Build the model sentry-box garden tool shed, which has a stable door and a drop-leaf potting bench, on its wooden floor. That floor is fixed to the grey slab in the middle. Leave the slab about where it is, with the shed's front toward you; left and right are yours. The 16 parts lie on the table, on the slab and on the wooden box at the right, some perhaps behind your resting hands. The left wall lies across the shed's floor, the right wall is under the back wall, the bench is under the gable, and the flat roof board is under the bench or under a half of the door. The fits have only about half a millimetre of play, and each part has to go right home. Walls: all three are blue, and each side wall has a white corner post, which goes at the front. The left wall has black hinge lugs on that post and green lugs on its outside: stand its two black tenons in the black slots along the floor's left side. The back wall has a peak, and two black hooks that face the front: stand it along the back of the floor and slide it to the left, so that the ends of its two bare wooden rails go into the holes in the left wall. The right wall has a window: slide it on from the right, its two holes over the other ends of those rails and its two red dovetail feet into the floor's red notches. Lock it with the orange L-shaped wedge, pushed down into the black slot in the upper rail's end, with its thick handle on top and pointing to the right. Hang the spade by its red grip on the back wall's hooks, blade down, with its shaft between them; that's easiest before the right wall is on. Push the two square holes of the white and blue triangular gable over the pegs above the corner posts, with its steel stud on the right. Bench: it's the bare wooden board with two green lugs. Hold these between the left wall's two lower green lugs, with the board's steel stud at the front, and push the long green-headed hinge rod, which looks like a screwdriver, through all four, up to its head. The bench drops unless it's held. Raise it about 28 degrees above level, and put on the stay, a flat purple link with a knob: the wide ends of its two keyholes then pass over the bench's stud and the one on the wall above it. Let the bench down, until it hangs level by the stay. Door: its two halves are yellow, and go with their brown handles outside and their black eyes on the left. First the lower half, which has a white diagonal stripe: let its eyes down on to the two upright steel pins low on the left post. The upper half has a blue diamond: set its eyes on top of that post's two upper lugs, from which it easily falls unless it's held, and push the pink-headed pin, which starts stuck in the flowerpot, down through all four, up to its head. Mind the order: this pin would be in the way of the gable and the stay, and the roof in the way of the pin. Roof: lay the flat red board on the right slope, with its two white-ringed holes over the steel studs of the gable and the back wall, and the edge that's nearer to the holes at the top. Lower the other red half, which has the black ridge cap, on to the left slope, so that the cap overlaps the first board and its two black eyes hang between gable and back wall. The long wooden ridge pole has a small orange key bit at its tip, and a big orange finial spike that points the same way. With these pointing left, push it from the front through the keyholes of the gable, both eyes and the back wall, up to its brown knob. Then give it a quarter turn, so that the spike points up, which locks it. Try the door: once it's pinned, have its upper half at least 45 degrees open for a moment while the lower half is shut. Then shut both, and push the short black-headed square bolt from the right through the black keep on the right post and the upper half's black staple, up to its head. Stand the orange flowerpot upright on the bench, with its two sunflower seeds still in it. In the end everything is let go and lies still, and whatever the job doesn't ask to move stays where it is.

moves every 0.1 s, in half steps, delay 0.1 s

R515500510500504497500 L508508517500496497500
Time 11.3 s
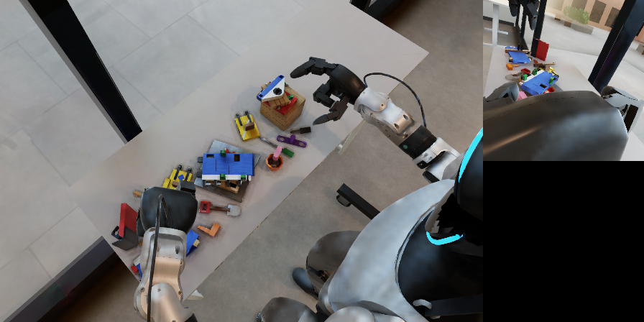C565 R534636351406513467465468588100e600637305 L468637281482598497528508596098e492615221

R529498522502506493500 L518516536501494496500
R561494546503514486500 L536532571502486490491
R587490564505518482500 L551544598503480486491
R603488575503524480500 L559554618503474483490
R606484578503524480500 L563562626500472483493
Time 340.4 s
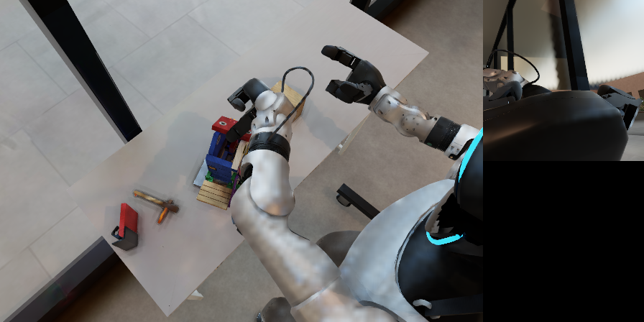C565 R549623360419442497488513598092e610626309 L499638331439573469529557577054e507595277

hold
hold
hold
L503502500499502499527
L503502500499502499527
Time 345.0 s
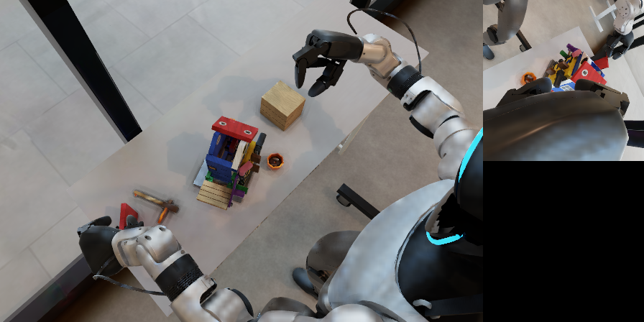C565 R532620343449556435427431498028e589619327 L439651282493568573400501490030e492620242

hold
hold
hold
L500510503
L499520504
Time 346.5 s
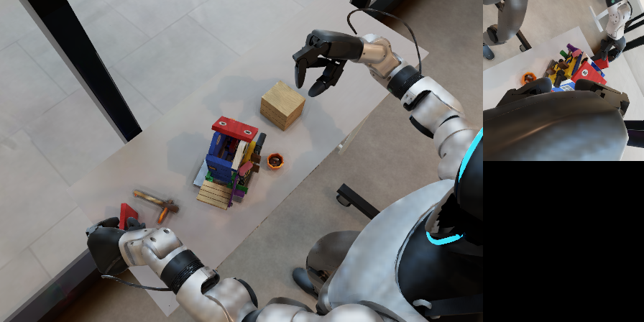C565 R532620343449556435427431498028e589619327 L439659283493568573400500490016e493621246

L503500506
L501500504
L501500501500500500486
L500500500500500500486
L500500500500500500493
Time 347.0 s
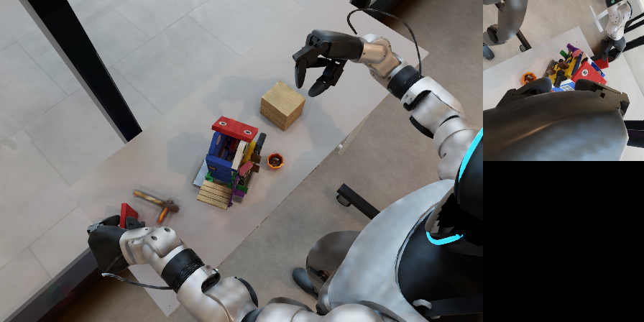C565 R532620343449556435427431498028e589619327 L439659284493568573400500491009e494621246

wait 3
L500496500
L500490500
L500476500
L499468499
L500478497
L500490497
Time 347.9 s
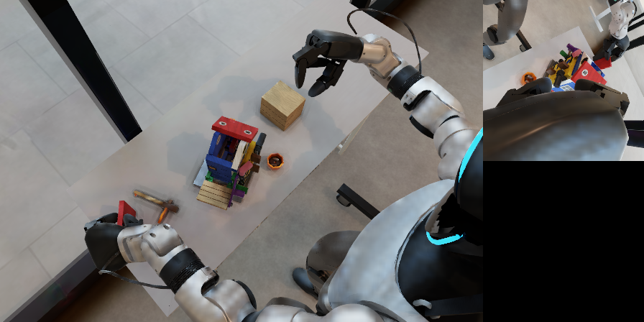C565 R532620343449556435427431498028e589619327 L439655285493569572400499492009e493621245

L500496497
L499498496
L499498496
L499500496
hold
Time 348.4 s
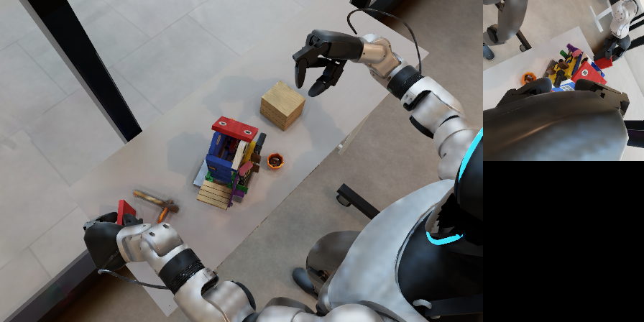C565 R532620343449556435427431498028e589619327 L439655284493569573400499492009e493620244

hold
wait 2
L501492499501500501496
L503486497503502503496
L514476500508512517496
L523468503512522530496
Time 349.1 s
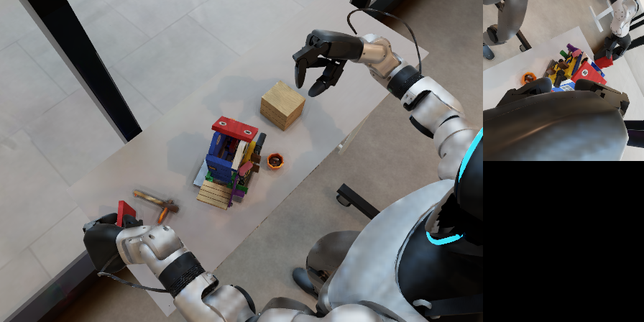C565 R532620343449556435427431498028e589619327 L440654283494568573400499492009e493621242

L535460508519536546496
L545456515523546556496
L548450515524552563496
L551454515523552564496
L549456511520552564496
